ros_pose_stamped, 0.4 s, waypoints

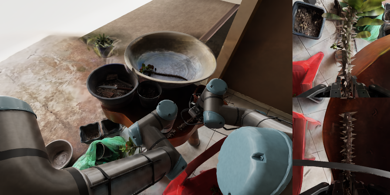R 663 -239 19, 15 4 -99, 76 64 14, 15. L 514 -44 18, 10 2 -100, 87 48 9, 22. Camera 153 -3 788, 63 6 -77, 9 -100 0
right_pose: {position: {x: 0.6629, y: -0.2391, z: 0.0188}, orientation: {x: 0.421, y: 0.904, z: 0.048, w: 0.059}}
right_gripper: {position: 0.0153}
left_pose: {position: {x: 0.5140, y: -0.0443, z: 0.0180}, orientation: {x: 0.509, y: 0.859, z: 0.033, w: 0.037}}
left_gripper: {position: 0.0215}

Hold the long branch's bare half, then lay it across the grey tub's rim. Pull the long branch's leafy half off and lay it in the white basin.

right_pose: {position: {x: 0.6622, y: -0.2385, z: 0.0175}, orientation: {x: 0.421, y: 0.904, z: 0.048, w: 0.058}}
right_gripper: {position: 0.0001}
left_pose: {position: {x: 0.5013, y: -0.0265, z: 0.0213}, orientation: {x: 0.509, y: 0.860, z: 0.032, w: 0.039}}
left_gripper: {position: 0.0000}
